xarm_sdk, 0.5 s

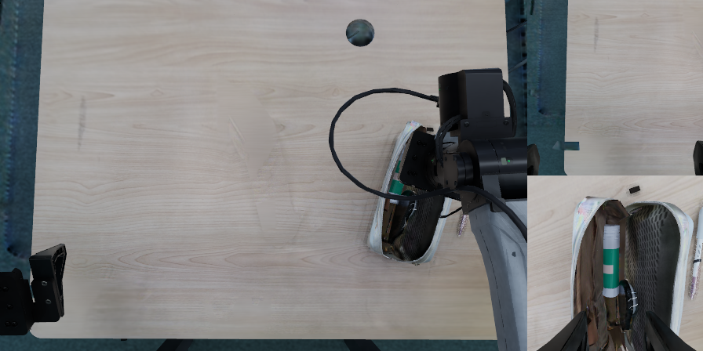R 382 -218 153, 12 -4 -99, -29 -96 0, 37. L 269 274 312, 47 0 -88, 2 -100 1, 98. Camera 300 3 860, 10 1 -100, 0 -100 -1
right.set_servo_cartesian([382.2, -217.6, 153.4, 179.9, -7.5, -17.0])
right.set_gripper_position(322)
left.set_servo_cartesian([268.5, 274.2, 312.2, 179.1, -28.2, 1.5])
left.set_gripper_position(850)

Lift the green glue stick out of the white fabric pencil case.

right.set_servo_cartesian([379.6, -218.5, 88.9, 179.8, -6.8, -17.0])
right.set_gripper_position(329)
left.set_servo_cartesian([268.6, 274.2, 312.4, 179.1, -28.2, 1.5])
